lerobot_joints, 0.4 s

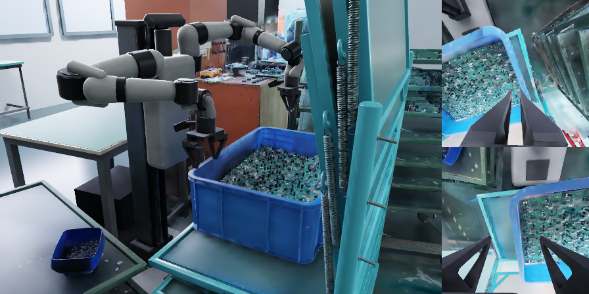R joints -26 85 -19 -141 -13 -48 -87, 311 -188 263, 0 -2 -100, 2 100 -2, 89. L joints -83 80 -79 -100 -108 -73 19, 307 400 303, 0 2 -100, 25 97 2, 14. Camera 916 -975 666, -54 77 -34, 82 57 0
{"right_j1.pos": -26.2, "right_j2.pos": 84.7, "right_j3.pos": -19.0, "right_j4.pos": -140.8, "right_j5.pos": -13.3, "right_j6.pos": -48.0, "right_j7.pos": -86.8, "right_grip.pos": 99, "left_j1.pos": -83.4, "left_j2.pos": 80.4, "left_j3.pos": -79.1, "left_j4.pos": -99.9, "left_j5.pos": -107.6, "left_j6.pos": -73.3, "left_j7.pos": 18.8, "left_grip.pos": 15}

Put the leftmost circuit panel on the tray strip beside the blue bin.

{"right_j1.pos": -26.2, "right_j2.pos": 84.7, "right_j3.pos": -19.0, "right_j4.pos": -140.8, "right_j5.pos": -13.3, "right_j6.pos": -48.0, "right_j7.pos": -86.8, "right_grip.pos": 99, "left_j1.pos": -75.1, "left_j2.pos": 90.5, "left_j3.pos": -70.3, "left_j4.pos": -99.4, "left_j5.pos": -107.6, "left_j6.pos": -74.3, "left_j7.pos": 19.4, "left_grip.pos": 15}
